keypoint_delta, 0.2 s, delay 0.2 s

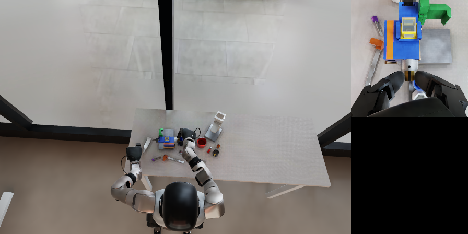R 30 1153 481, -48 88 2, 0 -2 100, 15, tips -11 72 126, -11 95 124, -47 42 59. L -224 1220 426, -13 93 34, 11 -33 94, 22, tips 6 69 124, 7 98 130, 45 42 56. Camera 1254, 1 88 48, 100 -1 0

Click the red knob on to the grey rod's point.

R500500500500500514500500486t500500500i500500500 L519503485474498491464483525i500500500
